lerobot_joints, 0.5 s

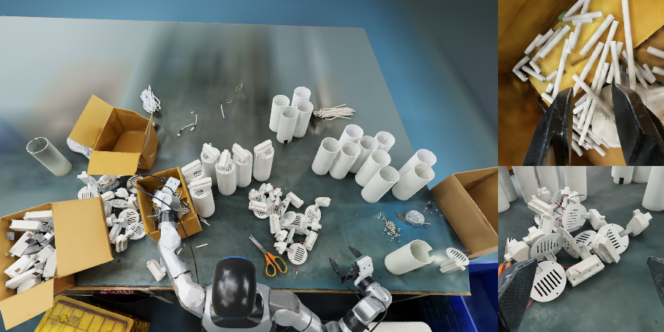R joints 29 -53 -76 -2 43 40 84, 167 -357 181, 84 46 -29, 46 -88 -6, 82. L joints -96 51 -84 64 -39 56 -49, 408 321 70, 40 14 -91, -29 -92 -27, 26. Camera -82 -12 1123, 54 -1 -84, 2 -100 3
{"right_j1.pos": 28.6, "right_j2.pos": -53.3, "right_j3.pos": -76.1, "right_j4.pos": -2.0, "right_j5.pos": 42.6, "right_j6.pos": 40.2, "right_j7.pos": 84.3, "right_grip.pos": 100, "left_j1.pos": -96.4, "left_j2.pos": 51.1, "left_j3.pos": -84.0, "left_j4.pos": 64.2, "left_j5.pos": -38.6, "left_j6.pos": 55.6, "left_j7.pos": -48.7, "left_grip.pos": 31}

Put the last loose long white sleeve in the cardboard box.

{"right_j1.pos": 28.6, "right_j2.pos": -53.3, "right_j3.pos": -76.1, "right_j4.pos": -2.0, "right_j5.pos": 42.6, "right_j6.pos": 40.2, "right_j7.pos": 84.3, "right_grip.pos": 100, "left_j1.pos": -104.6, "left_j2.pos": 81.6, "left_j3.pos": -79.4, "left_j4.pos": 22.5, "left_j5.pos": -46.4, "left_j6.pos": 58.2, "left_j7.pos": -57.3, "left_grip.pos": 32}
